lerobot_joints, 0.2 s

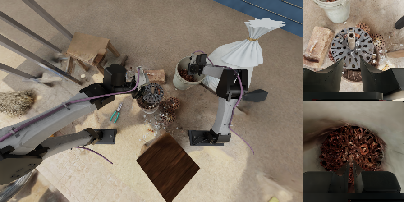R joints 3 149 101 -8 -4 -4, 561 -333 145, 56 10 -82, 15 -99 -2, 8. L joints -40 87 60 -10 27 18, 277 51 414, 26 -81 -53, -95 -31 0, 37. Camera 97 12 884, 24 0 -97, 1 -100 0
{"right_j1.pos": 2.6, "right_j2.pos": 148.9, "right_j3.pos": 101.0, "right_j4.pos": -7.9, "right_j5.pos": -4.2, "right_j6.pos": -4.0, "right_grip.pos": 10, "left_j1.pos": -40.0, "left_j2.pos": 86.6, "left_j3.pos": 60.3, "left_j4.pos": -10.0, "left_j5.pos": 26.9, "left_j6.pos": 18.3, "left_grip.pos": 42}

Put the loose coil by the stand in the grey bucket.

{"right_j1.pos": 2.4, "right_j2.pos": 151.5, "right_j3.pos": 99.7, "right_j4.pos": -5.5, "right_j5.pos": -3.4, "right_j6.pos": -4.6, "right_grip.pos": 0, "left_j1.pos": -40.0, "left_j2.pos": 86.6, "left_j3.pos": 60.3, "left_j4.pos": -10.0, "left_j5.pos": 26.8, "left_j6.pos": 18.3, "left_grip.pos": 42}
